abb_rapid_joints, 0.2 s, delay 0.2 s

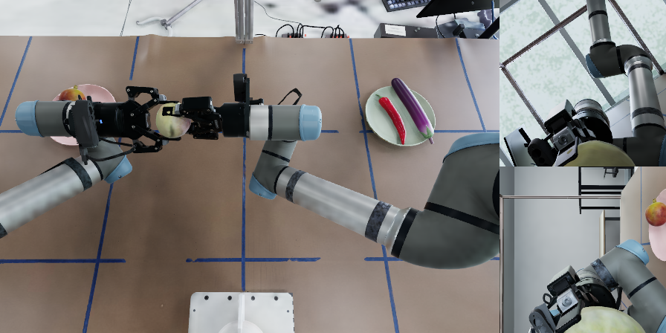R joints 32 -28 39 36 111 112, 486 147 278, 2 100 -1, 0 -1 -100, 66. L joints -45 -128 -56 -231 -119 1, 485 132 278, -1 -100 0, -82 1 -57, 71. Camera 182 -15 799, 35 -1 -94, -2 -100 1
T_ROB_R: MoveAbsJ [32.2,-27.8,39.2,36.4,111.0,112.5], vmax, fine, tool0;
T_ROB_R: g_MoveTo 66.2;
T_ROB_L: MoveAbsJ [-44.7,-127.9,-55.7,-231.5,-119.1,0.6], vmax, fine, tool0;
T_ROB_L: g_MoveTo 71.3;

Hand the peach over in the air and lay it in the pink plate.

T_ROB_R: MoveAbsJ [32.2,-27.9,39.2,36.4,111.1,112.5], vmax, fine, tool0;
T_ROB_R: g_MoveTo 87.6;
T_ROB_L: MoveAbsJ [-44.8,-128.2,-55.6,-231.6,-119.4,0.4], vmax, fine, tool0;
T_ROB_L: g_MoveTo 28.6;
